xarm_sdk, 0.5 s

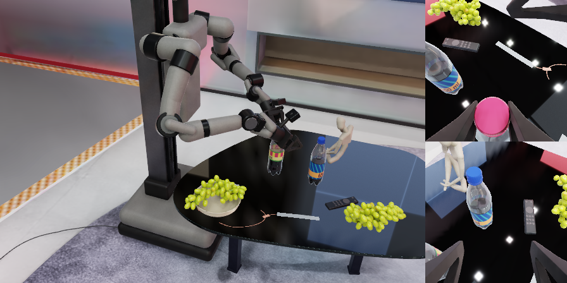R 523 -55 284, 60 56 -57, 69 -73 1, 64. L 436 54 252, 64 -50 -59, -62 -79 0, 29. Base. Camera 744 -1479 1247, -30 77 -56, 93 37 0
right.set_servo_cartesian([522.6, -54.7, 283.5, 178.6, -55.6, 44.6])
right.set_gripper_position(604)
left.set_servo_cartesian([436.1, 53.7, 251.7, -179.5, -54.0, -38.5])
left.set_gripper_position(272)
base.move(0.0, 0.0, 0.0)

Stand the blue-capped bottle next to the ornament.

right.set_servo_cartesian([496.1, -117.7, 289.3, 178.8, -55.6, 46.6])
right.set_gripper_position(613)
left.set_servo_cartesian([491.6, 6.4, 252.0, -179.3, -54.2, -38.4])
left.set_gripper_position(0)
base.move(-0.1, 0.0, 0.0)
